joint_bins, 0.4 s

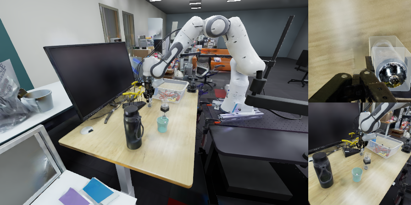R joints 5 34 -5 -107 6 142 18, 639 3 63, 0 0 -100, 39 92 0, 38. Camera 452 903 531, 14 -87 -47, -99 -16 0

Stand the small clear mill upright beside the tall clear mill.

125 108 133 102 119 135 81 0
